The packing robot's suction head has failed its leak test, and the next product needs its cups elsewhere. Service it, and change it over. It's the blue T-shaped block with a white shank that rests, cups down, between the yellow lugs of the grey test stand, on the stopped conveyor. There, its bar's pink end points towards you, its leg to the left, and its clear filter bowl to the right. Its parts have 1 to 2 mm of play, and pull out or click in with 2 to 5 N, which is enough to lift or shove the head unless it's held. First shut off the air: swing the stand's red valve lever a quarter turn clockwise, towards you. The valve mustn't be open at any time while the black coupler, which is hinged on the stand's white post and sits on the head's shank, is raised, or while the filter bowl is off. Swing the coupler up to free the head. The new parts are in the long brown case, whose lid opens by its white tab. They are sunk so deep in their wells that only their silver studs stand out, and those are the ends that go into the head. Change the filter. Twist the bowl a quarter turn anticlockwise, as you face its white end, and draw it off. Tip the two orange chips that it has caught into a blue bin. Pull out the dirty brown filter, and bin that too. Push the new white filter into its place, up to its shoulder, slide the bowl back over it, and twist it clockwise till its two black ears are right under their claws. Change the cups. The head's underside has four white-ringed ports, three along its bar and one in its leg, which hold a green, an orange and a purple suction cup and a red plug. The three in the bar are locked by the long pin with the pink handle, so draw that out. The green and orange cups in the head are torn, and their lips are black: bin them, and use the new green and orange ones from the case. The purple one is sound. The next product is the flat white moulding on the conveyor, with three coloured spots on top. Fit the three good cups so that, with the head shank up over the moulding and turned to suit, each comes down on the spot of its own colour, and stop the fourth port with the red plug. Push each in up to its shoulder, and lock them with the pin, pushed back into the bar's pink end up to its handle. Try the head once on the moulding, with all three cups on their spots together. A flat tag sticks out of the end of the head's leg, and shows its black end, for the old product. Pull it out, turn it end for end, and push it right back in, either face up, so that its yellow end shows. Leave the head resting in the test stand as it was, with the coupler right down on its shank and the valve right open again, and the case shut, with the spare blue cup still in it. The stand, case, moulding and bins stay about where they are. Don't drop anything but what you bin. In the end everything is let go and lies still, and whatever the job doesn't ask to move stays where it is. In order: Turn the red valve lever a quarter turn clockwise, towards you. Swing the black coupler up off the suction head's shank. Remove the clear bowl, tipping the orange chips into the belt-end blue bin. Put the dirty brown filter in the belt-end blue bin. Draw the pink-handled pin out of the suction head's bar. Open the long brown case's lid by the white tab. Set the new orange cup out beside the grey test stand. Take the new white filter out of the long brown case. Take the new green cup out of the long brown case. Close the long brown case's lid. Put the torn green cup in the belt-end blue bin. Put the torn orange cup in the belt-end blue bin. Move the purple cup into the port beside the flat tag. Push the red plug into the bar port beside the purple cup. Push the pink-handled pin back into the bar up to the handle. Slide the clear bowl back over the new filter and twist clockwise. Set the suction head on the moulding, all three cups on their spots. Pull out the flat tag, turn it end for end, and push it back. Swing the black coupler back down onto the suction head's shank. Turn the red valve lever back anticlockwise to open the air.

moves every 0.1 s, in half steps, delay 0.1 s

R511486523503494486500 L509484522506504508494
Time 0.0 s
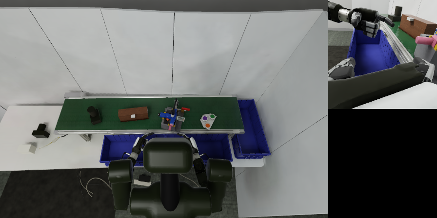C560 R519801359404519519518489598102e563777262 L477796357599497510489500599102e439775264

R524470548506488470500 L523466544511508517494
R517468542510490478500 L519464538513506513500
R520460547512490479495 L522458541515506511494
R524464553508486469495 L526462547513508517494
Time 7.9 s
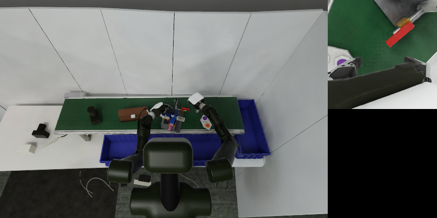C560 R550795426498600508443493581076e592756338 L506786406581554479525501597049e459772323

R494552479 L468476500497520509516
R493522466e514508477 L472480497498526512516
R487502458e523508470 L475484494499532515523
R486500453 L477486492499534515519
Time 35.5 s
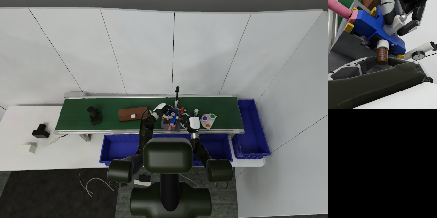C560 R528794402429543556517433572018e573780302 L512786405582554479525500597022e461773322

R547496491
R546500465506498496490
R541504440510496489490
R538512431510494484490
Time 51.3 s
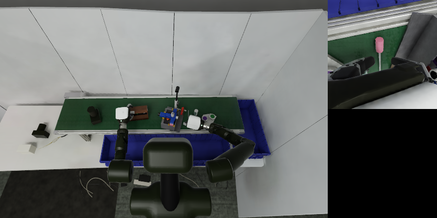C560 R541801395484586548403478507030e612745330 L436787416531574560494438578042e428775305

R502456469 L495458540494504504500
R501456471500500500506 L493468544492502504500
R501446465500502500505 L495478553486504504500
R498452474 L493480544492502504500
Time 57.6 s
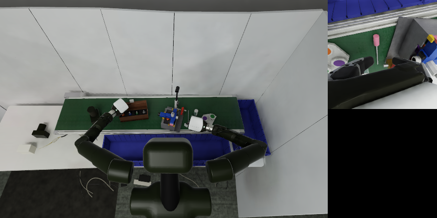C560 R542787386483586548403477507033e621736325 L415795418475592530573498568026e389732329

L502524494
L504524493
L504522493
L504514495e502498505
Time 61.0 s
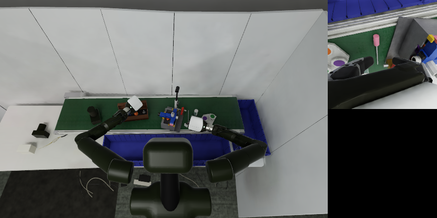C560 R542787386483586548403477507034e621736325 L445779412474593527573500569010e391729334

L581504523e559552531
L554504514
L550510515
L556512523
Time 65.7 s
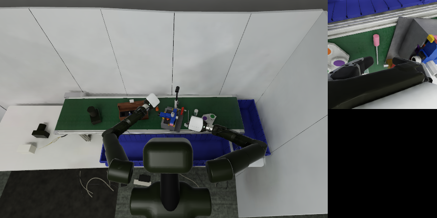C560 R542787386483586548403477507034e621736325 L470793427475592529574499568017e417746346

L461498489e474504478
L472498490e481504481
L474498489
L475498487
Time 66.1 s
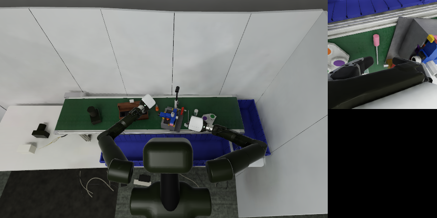C560 R542787386483586548403477507034e621736325 L463793424475593528574499568017e412745342

L473498491
L479498493
L483498494
L483496494
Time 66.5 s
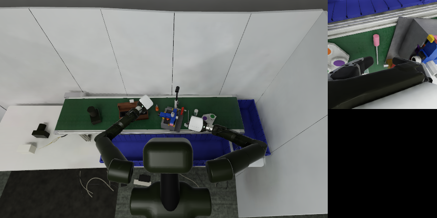C560 R542787386483586548403477507034e621736325 L459792423475592528574499568018e409745340

L483496494
L485498495
L491498497
L494498498
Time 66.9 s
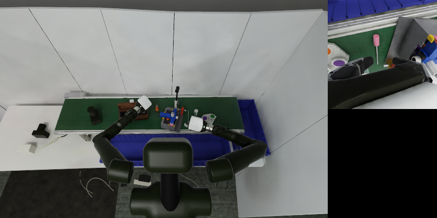C560 R542787386483586548403477507034e621736325 L457792422475592528573499568018e407744339

hold
hold
L498512499
L498522499
L496528499
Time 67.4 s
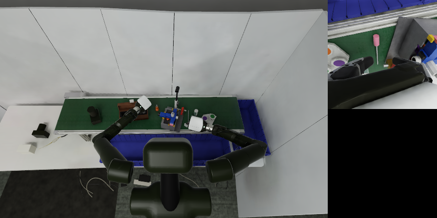C560 R542787386483586548403477507034e621736325 L456793422475592529574498568018e406745339

L498526499
L500522500
L500520500
L498518499
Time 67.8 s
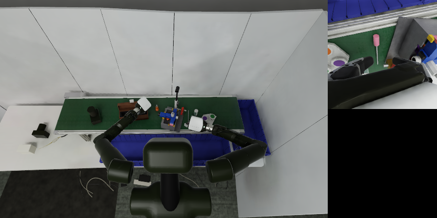C560 R542787386483586548403477507034e621736325 L456797422475593529574499568018e408746338

L498518499
L500516500
L500510500
L500506500
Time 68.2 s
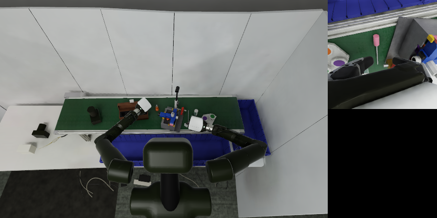C560 R542787386483586548403477507034e621736325 L456799422475593528574499568018e409747338

L497502501502498501479
L497502501502498501479
L499500502500498500495
L500500500500500500495
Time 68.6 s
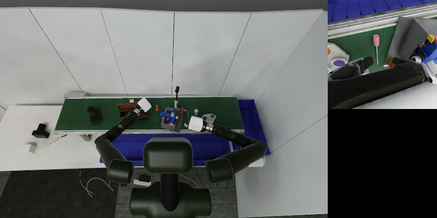C560 R542787386483586548403477507034e621736325 L456800422475592529573499568011e409748338

L500500500500500500495
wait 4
L499484502
L499468502
L499446502
L499426504
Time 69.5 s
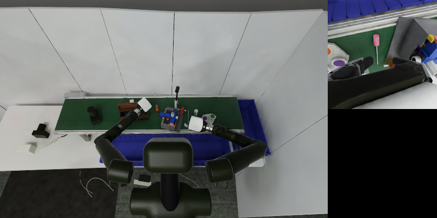C560 R542787386483586548403477507034e621736325 L456798421475593527573500568011e408747338

L510436478
L521456450
L521480452
L521502446
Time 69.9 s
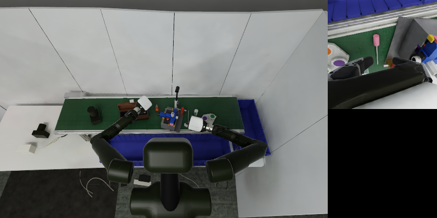C560 R542787386483586548403477507034e621736325 L459787416475593529573499568011e404744337

L519508439
L523526432
L525542432e512554447
L517538451e516550453
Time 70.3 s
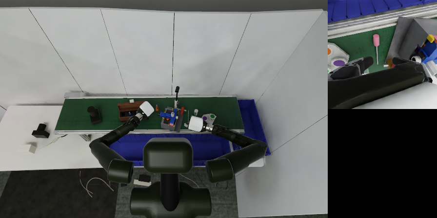C560 R542787386483586548403477507034e621736325 L462789406474592530573499568011e403748331

L519544456
L513540467
L511532474
L506534483e517530470
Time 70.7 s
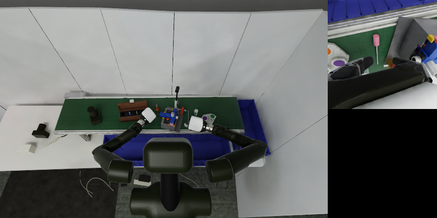C560 R542787386483586548403477507034e621736325 L465797399474592529574499568011e406756324

L503532492e520528473
L500532494
L497526497
L498520499
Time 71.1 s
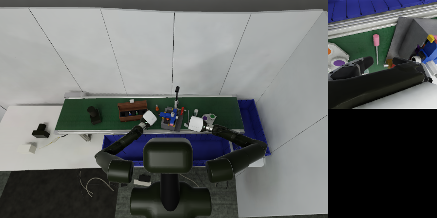C560 R542787386483586548403477507034e621736325 L466802397475593528573499568011e408760320

L498518499
L498516499
L498516499e513514487
L498516499e513516486
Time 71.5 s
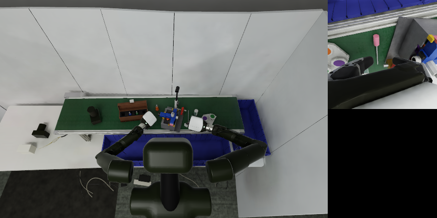C560 R542787386483586548403477507034e621736325 L466805397475592529573499568011e409761319

L501512498
L499506497
L497506497
L497506497
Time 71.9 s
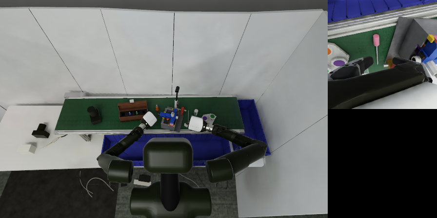C560 R542787386483586548403477507034e621736325 L466806397475592529573498568011e411762318

L497506497
L497506497
L499504497
L499504497
L498504499
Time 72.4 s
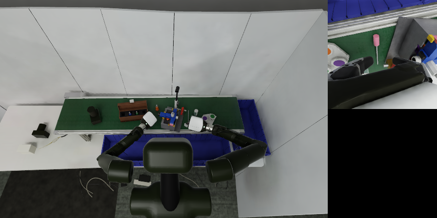C560 R542787386483586548403477507034e621736325 L466806397475592529573498568011e411763318

hold
L498502499499500502520
L499502497499500502520
L499502497500500500510
L504496501501500498505
L502494505
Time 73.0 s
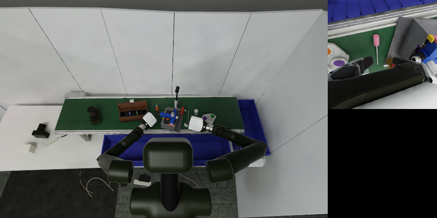C560 R542787386483586548403477507034e621736325 L465808397474593528573500568017e411763318

L502492505
L503494503
L508472494
L513448487
L497444508
L472452533
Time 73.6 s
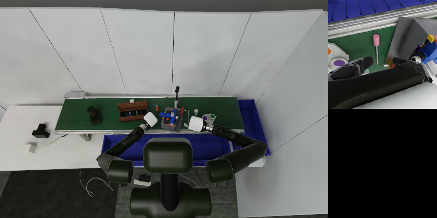C560 R542787386483586548403477507034e621736325 L468803395475593527574500568017e410762318

L449466550
L440476558
L446482553
L444482553
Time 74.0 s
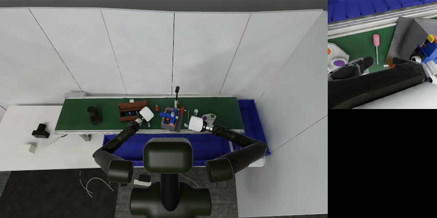C560 R542787386483586548403477507034e621736325 L460797403476593528574499567017e406757323

L447482552
L447484550
L463488534
L472490526
